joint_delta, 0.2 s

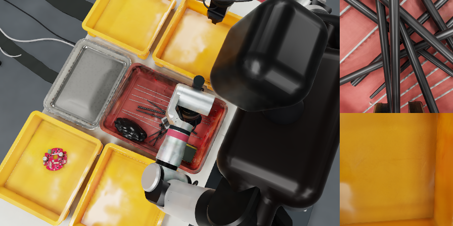R joints -12 -44 -20 -112 -45 108 -80, 252 -424 156, -1 -3 -100, -9 -100 3, 45. L joints -59 17 -68 -97 36 93 -50, 202 -35 61, 1 -1 -100, 81 -59 1, 15. Camera 166 204 1104, 9 -20 -97, -91 -42 0

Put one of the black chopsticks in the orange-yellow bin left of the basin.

L497500481524504472498499
